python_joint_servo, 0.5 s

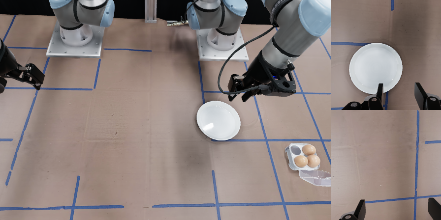R joints 79 -86 92 -89 -95 -8, 502 -358 282, -14 -6 -99, -4 -100 7, 88. L joints -80 -90 -103 -76 79 5, 509 276 250, 4 -19 -98, 8 -98 19, 45. Camera 867 3 799, -49 7 -87, 2 100 7
right.servo_j([1.380, -1.503, 1.604, -1.561, -1.661, -0.142])
right.gripper.move(0.088)
left.servo_j([-1.397, -1.571, -1.801, -1.331, 1.385, 0.085])
left.gripper.move(0.045)

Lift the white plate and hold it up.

left.servo_j([-0.999, -1.721, -1.995, -1.333, 1.069, 0.634])
left.gripper.move(0.018)
